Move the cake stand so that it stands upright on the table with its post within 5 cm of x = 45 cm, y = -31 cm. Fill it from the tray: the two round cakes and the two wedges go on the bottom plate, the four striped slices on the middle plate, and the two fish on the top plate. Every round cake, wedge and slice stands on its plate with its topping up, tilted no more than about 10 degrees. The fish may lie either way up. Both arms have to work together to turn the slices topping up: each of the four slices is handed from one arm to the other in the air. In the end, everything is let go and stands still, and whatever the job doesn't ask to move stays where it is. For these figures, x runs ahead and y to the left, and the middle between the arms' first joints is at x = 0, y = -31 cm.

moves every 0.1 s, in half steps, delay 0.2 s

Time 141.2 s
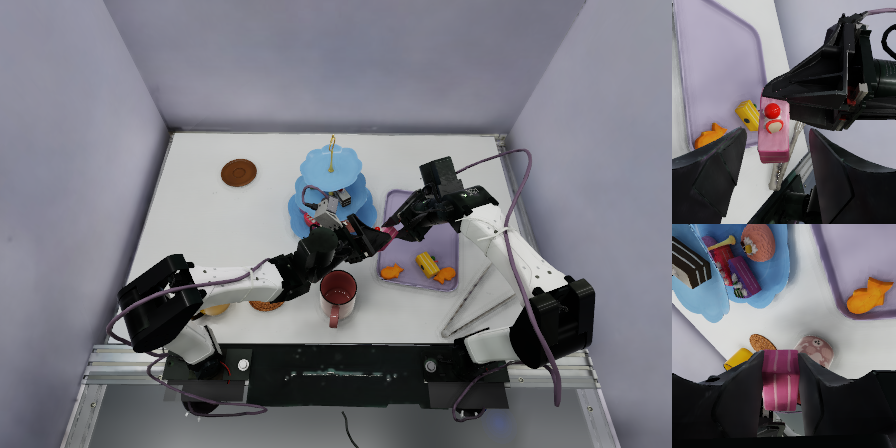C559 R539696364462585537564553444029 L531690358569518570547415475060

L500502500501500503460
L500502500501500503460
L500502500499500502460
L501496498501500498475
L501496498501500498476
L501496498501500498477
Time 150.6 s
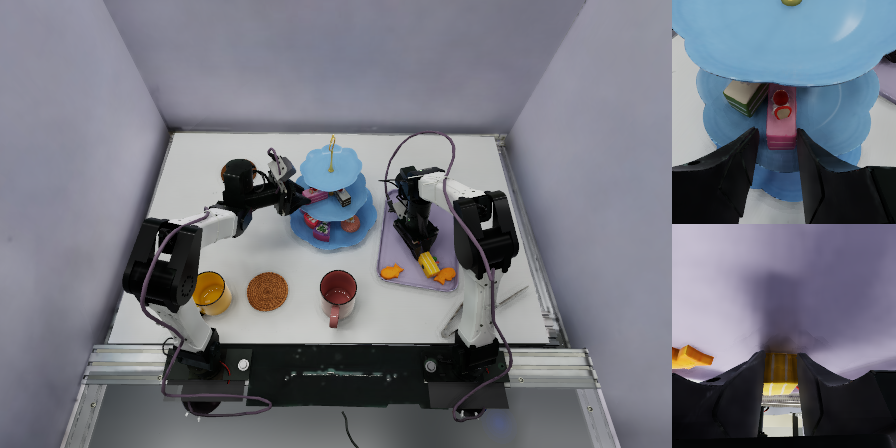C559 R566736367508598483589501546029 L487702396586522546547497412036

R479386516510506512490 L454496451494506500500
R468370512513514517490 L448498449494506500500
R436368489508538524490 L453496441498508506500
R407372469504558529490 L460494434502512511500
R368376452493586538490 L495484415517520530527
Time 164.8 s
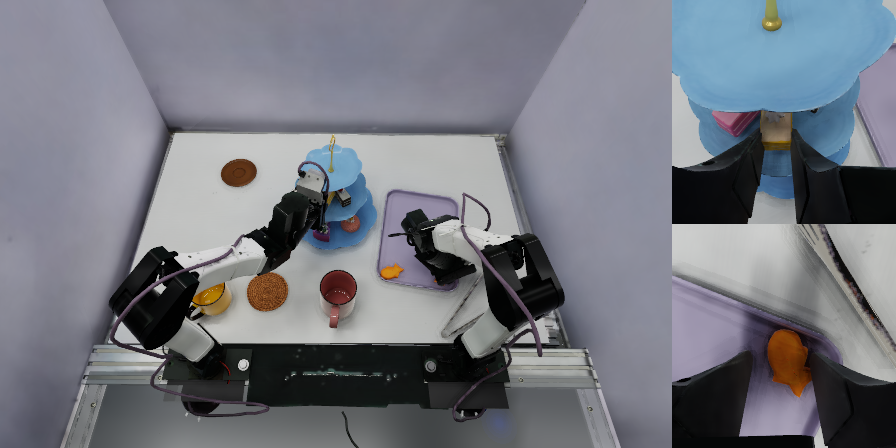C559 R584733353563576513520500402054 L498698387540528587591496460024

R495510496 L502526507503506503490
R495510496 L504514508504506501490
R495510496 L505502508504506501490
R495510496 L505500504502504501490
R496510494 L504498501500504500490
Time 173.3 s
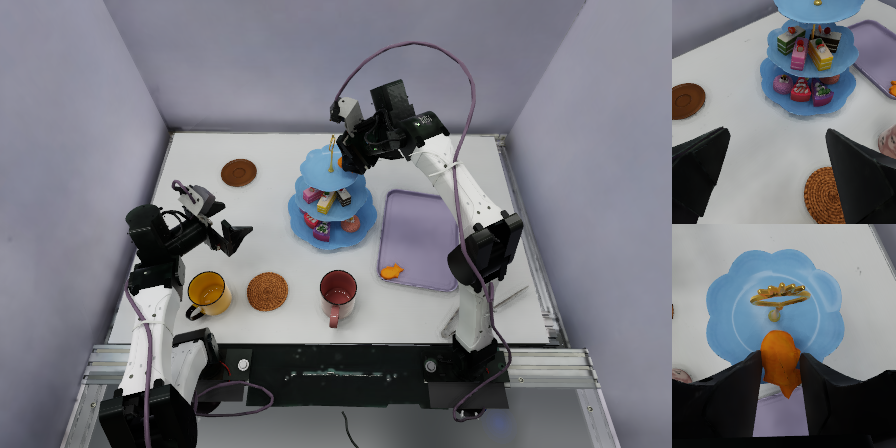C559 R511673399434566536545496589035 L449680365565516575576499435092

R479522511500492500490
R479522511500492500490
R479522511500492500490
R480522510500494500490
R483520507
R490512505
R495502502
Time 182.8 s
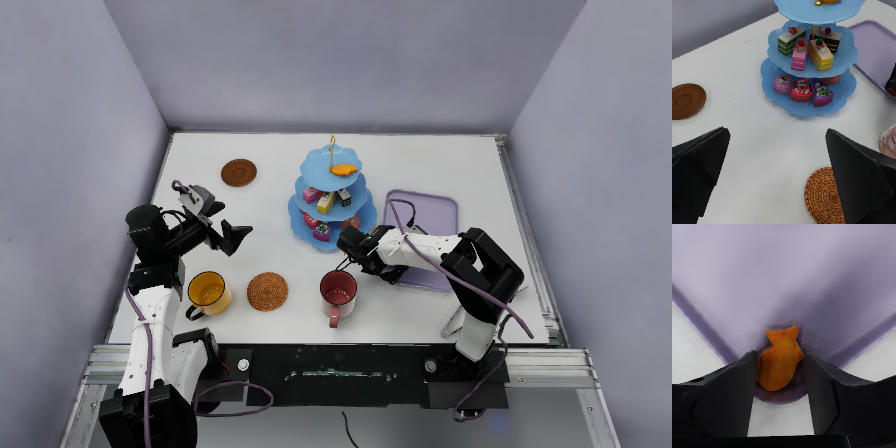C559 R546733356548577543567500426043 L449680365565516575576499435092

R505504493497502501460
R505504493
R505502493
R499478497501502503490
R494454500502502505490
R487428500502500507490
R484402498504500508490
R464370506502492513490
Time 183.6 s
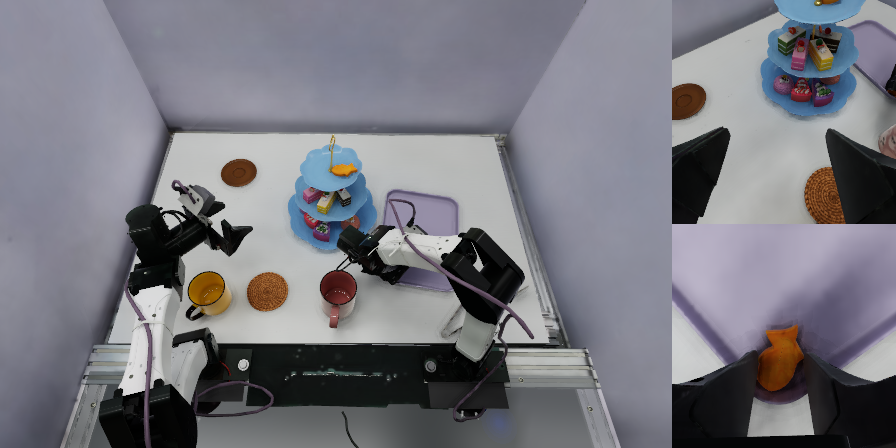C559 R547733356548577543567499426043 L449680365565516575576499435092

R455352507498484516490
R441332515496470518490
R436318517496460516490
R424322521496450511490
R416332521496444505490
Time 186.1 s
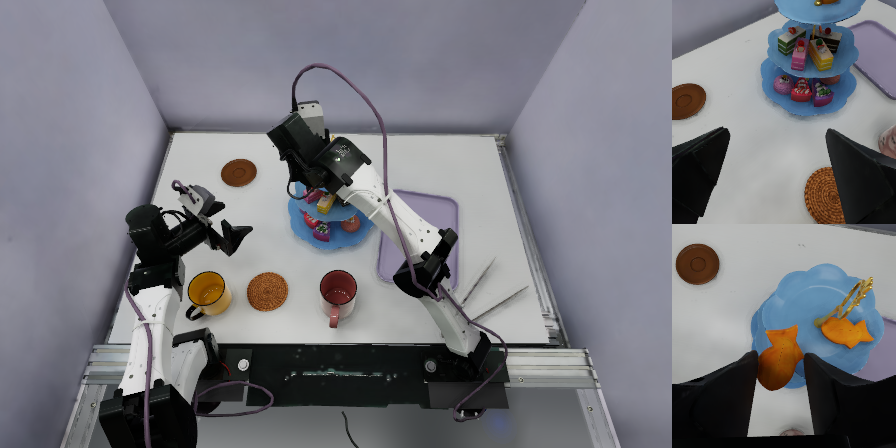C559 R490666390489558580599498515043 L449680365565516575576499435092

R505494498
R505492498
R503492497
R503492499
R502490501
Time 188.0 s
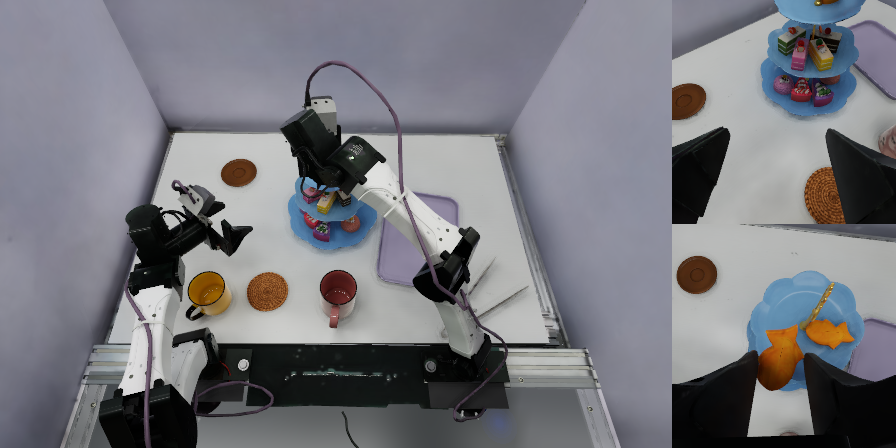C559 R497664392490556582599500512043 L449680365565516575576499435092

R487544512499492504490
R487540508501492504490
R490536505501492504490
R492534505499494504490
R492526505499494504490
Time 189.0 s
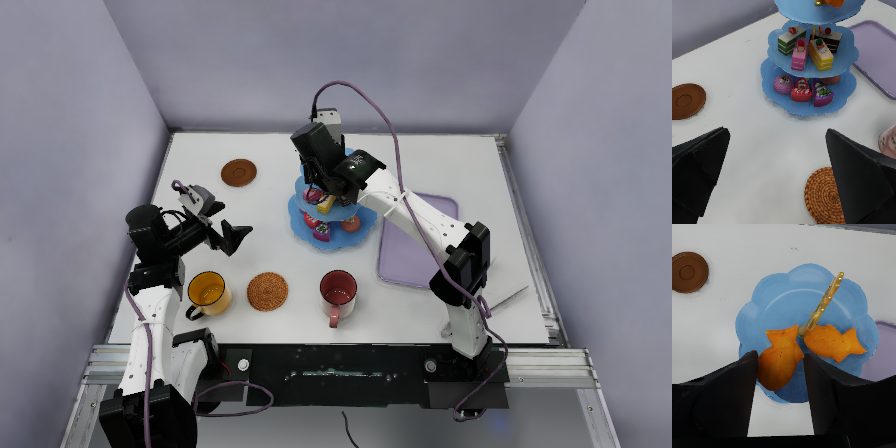C559 R498674395488556582599502514043 L449680365565516575576499435092

R497532514496500494490
R498530512496500494490
R496532511496500494490
R494530511496500494490
R495528509
R497522508
R501510503
hold
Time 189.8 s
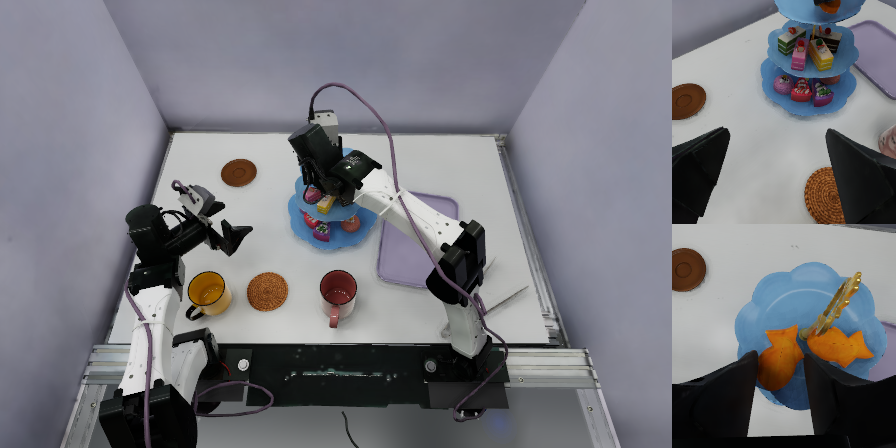C559 R497677396489557581599500514043 L449680365565516575576499435092

R501496498
R501496498
R501496498
R501496498
R501496498
R501496498
R501496498
R501496498
R501496498
R501496498
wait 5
R501498498499500502514
R501498498499500502511
R501498498499500502511
hold
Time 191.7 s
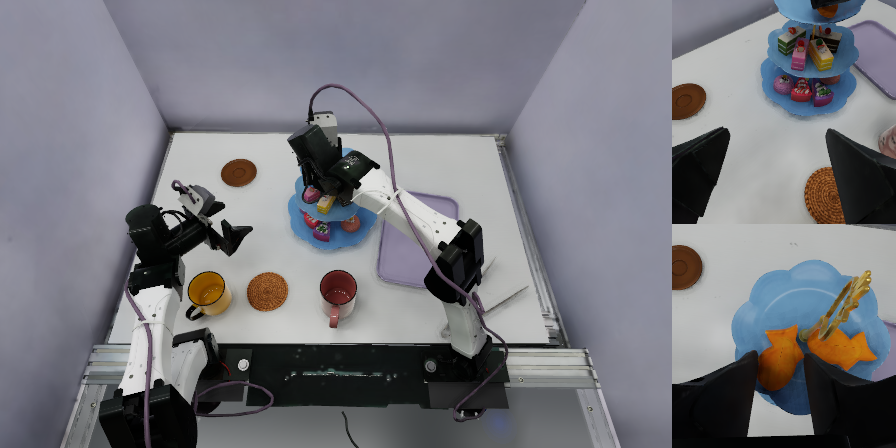C559 R497678397489557581599499514048 L449680365565516575576499435092

hold
hold
R501492496
R501484496
R497494497497500497500
R490506498496500494500
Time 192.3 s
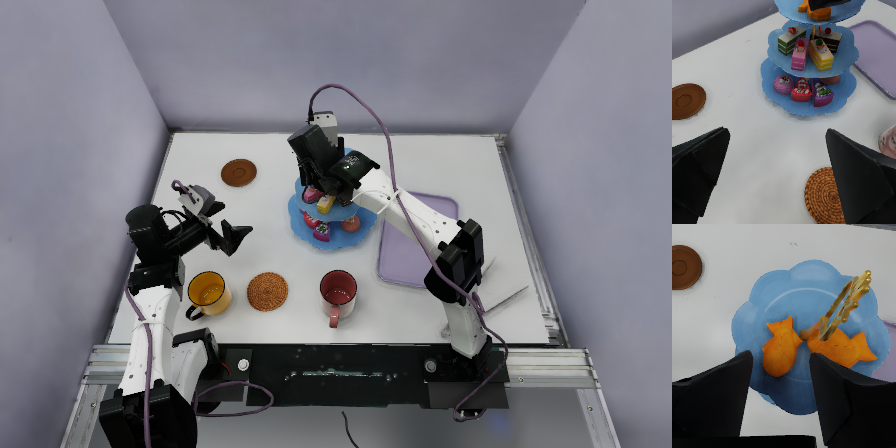C559 R497678397489558581599499514054 L449680365565516575576499435092

R482504491494500494500
R476508485493502491500
R471508475491502490500
R469508463490502488500
R498488459489494490539
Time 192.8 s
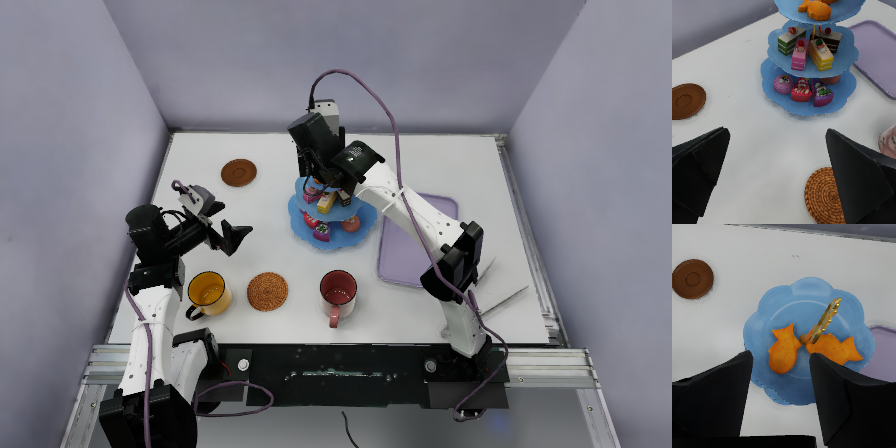C559 R495669396488555582599502514054 L449680365565516575576499435092

R529470462488490491539
R570480476486482493529
R593474485486474497500
R627462478494464504500
R635450472502454513500
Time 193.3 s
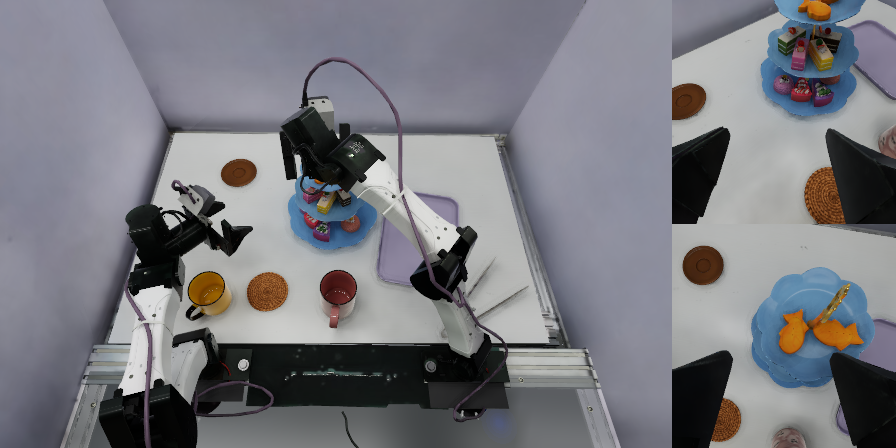C559 R497665391484561578598501519092 L449680365565516575576499435092

R630462451515440516500
R617470442527428518500
R594496434539426516500
R571506432548424515500
R531504450545436512500
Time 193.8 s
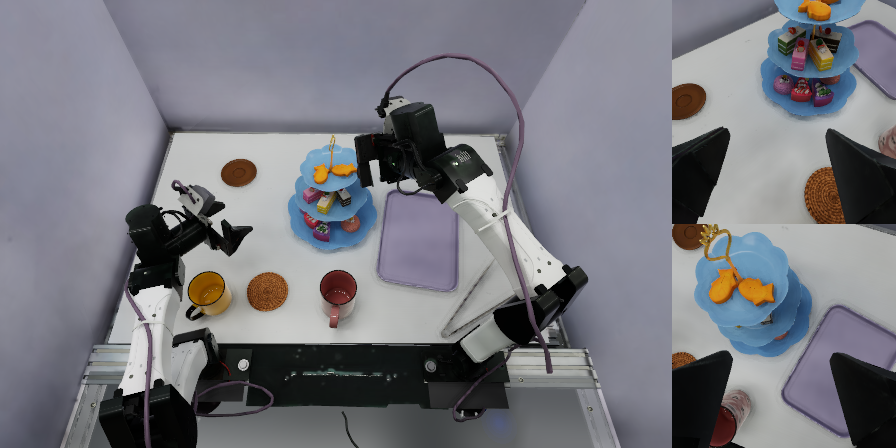C559 R532659381466559573592507538092 L449680365565516575576499435092

R505500463540446508500
R478492490528460504500
R473506505516472502500
R474512512508482501500
R481518512503488499500
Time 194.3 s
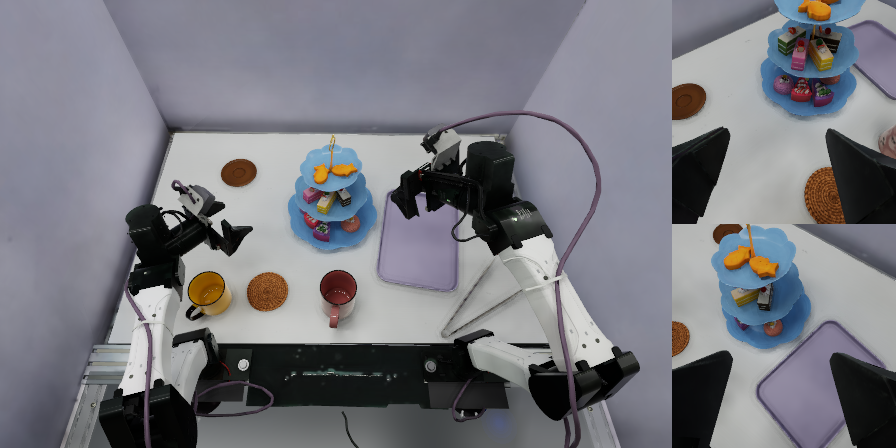C559 R543657370443541572579502561092 L449680365565516575576499435092

R485522512501492498500
R487520512500492500500
R489520513
R492516510
R495510507
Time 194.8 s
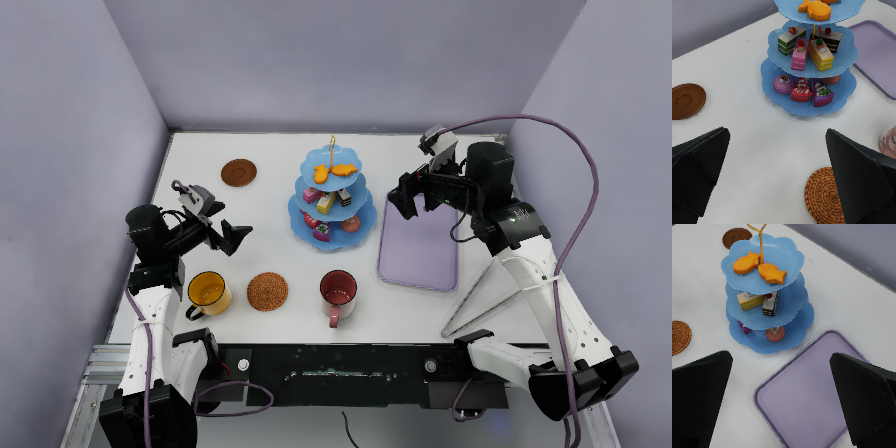C559 R541657370439538570575500566092 L449680365565516575576499435092

R499504502
hold
hold
hold
hold
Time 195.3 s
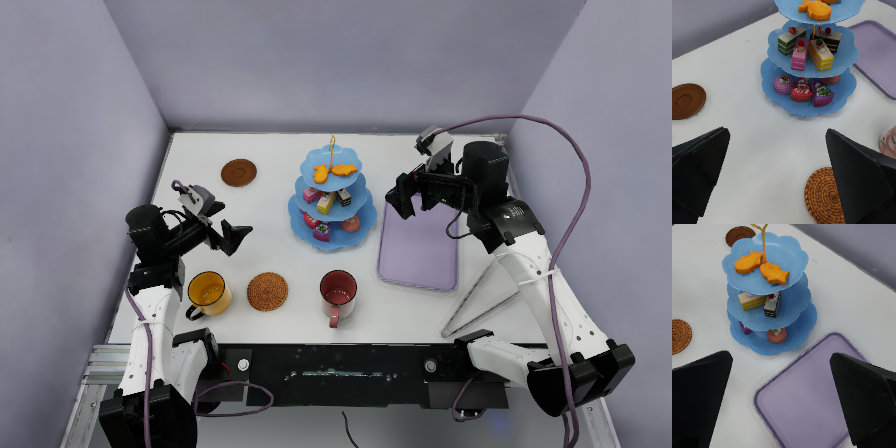C559 R540659372438538568574500567092 L449680365565516575576499435092

hold
hold
hold
hold
hold
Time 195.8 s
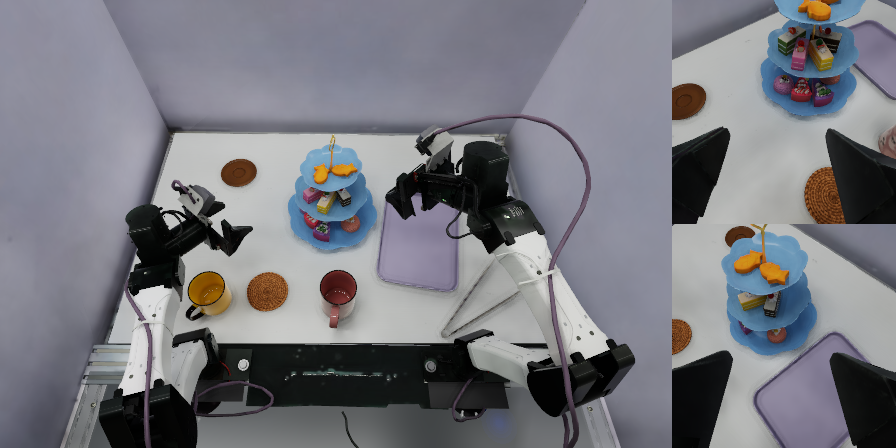C559 R540659372438538568574500567092 L449680365565516575576499435092

hold
hold
hold
hold
hold
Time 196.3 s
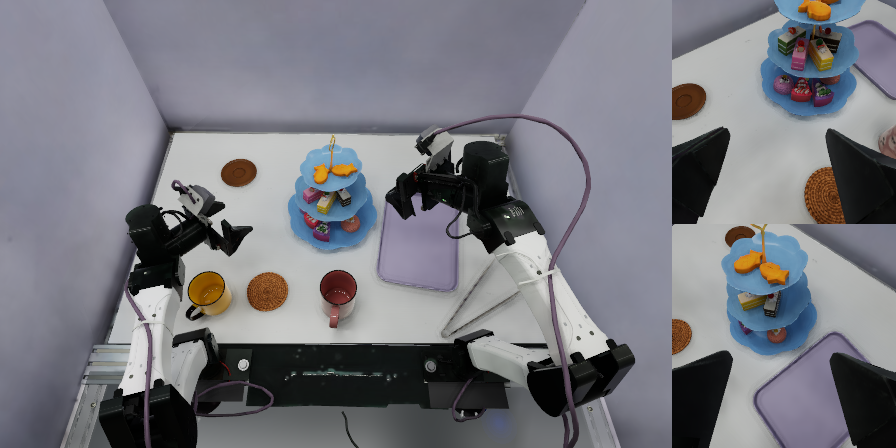C559 R540659372438538568574500567092 L449680365565516575576499435092

done
